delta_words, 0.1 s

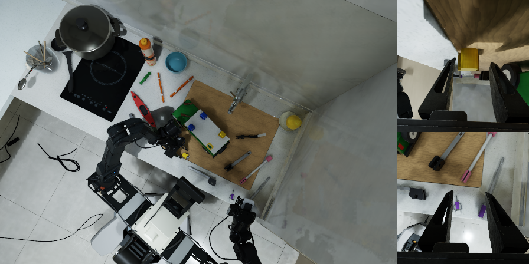R 197 1258 -94, 25 71 66, 93 1 -36, 36. L -70 1431 122, 54 76 -36, 57 -1 82, 38. Camera 1458, 1 99 16, 100 -1 0

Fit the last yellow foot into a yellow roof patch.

R right 0 tipaway 0 close 1 L right 2 down 6 near 3 tipaway 0 open 1
